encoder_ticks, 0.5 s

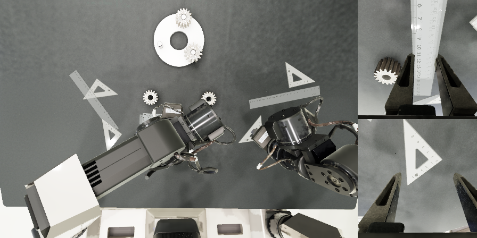R joints 28 84 -60 42 -15 61, 245 -235 51, -1 0 -100, -58 -82 1, 66. L joints -59 124 -122 70 23 40, 290 19 54, 3 2 -100, -100 8 -3, 27. Camera 380 -3 563, -16 1 -99, 1 -100 -1
2366,3000,1362,2528,1875,2747,66,1374,3462,664,2840,2310,2500,27

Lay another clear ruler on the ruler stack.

2348,3017,1401,2465,1882,2730,67,1390,3458,745,2758,2304,2516,14
